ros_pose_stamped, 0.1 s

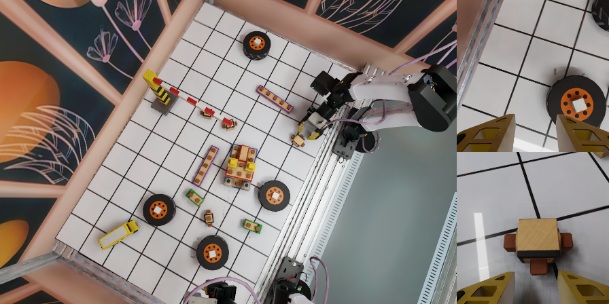R 155 -221 26, 19 74 -65, 97 -25 -1, 34. L 238 382 183, 54 17 -82, 30 -95 0, 27. Camera 302 123 924, 8 -16 -98, -89 -46 0
right_pose: {position: {x: 0.1550, y: -0.2214, z: 0.0257}, orientation: {x: -0.720, y: -0.552, z: -0.330, w: 0.261}}
right_gripper: {position: 0.0340}
left_pose: {position: {x: 0.2384, y: 0.3818, z: 0.1830}, orientation: {x: -0.944, y: -0.143, z: -0.293, w: 0.045}}
left_gripper: {position: 0.0270}

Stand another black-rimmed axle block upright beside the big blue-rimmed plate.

right_pose: {position: {x: 0.1604, y: -0.2176, z: 0.0214}, orientation: {x: -0.718, y: -0.553, z: -0.337, w: 0.255}}
right_gripper: {position: 0.0335}
left_pose: {position: {x: 0.2384, y: 0.3818, z: 0.1830}, orientation: {x: -0.944, y: -0.143, z: -0.293, w: 0.046}}
left_gripper: {position: 0.0276}
